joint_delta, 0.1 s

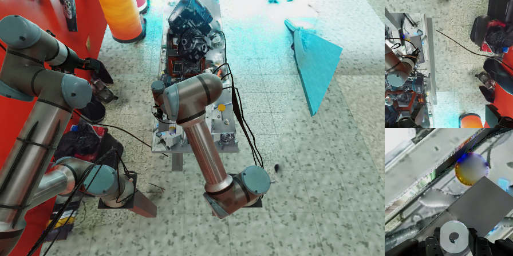R joints 118 -36 91 -145 -90 -20, 527 132 35, 0 1 -100, -75 67 1, 43. L joints 73 -126 113 -103 -82 -16, 376 364 616, 46 0 -89, -1 100 -1, 87. Camera -189 -34 1203, 47 -2 -88, -1 -100 2

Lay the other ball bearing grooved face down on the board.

R500502499499500500517
